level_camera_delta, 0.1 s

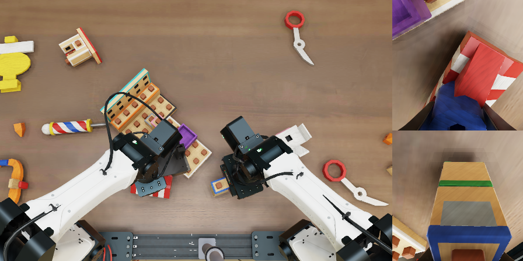R 93 836 122, -24 97 -9, 35 0 -94, 31. L -109 839 134, -1 100 -1, 36 0 -93, 37. Camera 896, 1 96 29, 100 -1 0

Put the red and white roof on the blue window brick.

R483458520501488499484 L475450498506491498484
